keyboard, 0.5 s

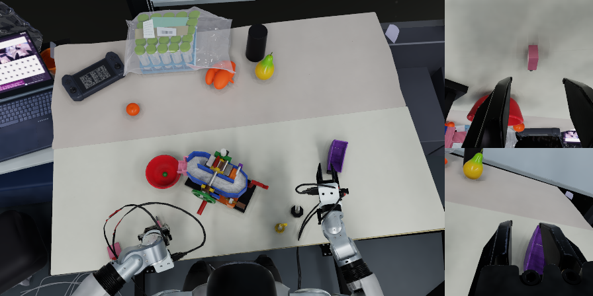R 282 893 284, 2 10 99, 95 -32 2, 24. L -190 964 125, -14 90 41, -94 0 -33, 42. Camera 1021, -1 93 36, 100 1 0

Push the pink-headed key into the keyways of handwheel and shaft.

L> a2 f23 w8 x16
